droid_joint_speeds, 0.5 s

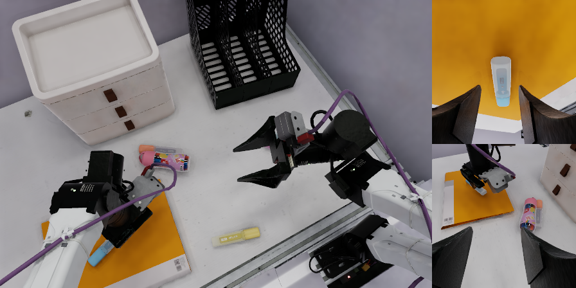R joints 8 64 26 38 -61 2, 267 -117 209, 36 93 -1, 93 -36 -3, 60. L joints -27 107 79 -61 -1 43, 298 185 56, 2 0 -100, -94 -35 -2, 47. Camera 134 10 761, 33 -17 -93, -47 -88 0

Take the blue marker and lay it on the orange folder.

[0.00, -0.01, 0.00, 0.01, 0.00, 0.00, 0.27, 0.00, -0.01, 0.19, -0.21, 0.00, 0.00, 0.41]
